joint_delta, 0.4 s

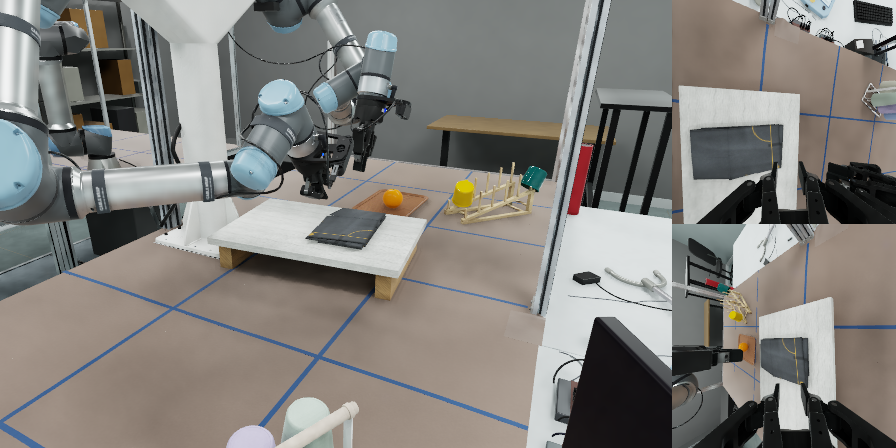R joints 52 -65 96 -38 143 82, 485 -163 275, -5 66 -75, 4 -75 -66, 35. L joints -45 -149 -87 -90 -130 -73, 522 -43 305, -4 -31 -95, 10 -95 31, 35. Camera 956 -1087 603, -40 84 -37, 90 43 1

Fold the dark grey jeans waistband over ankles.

done
